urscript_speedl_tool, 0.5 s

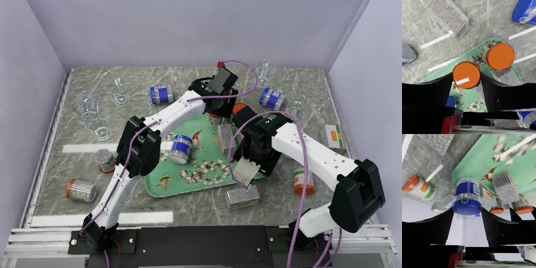R 210 835 437, 8 99 14, -85 -1 52, 70. L 75 864 623, 20 79 58, 94 0 -33, 67. Camera 962, 2 86 51, 100 -2 0

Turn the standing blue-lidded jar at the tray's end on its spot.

speedl(in_tool([-0.002, 0.005, 0.025, 0.01, 0.00, 0.00]), a=5) # right
rq_move(168) # right
speedl(in_tool([-0.012, 0.007, 0.013, 0.00, -0.01, 0.00]), a=5) # left
rq_move(177) # left
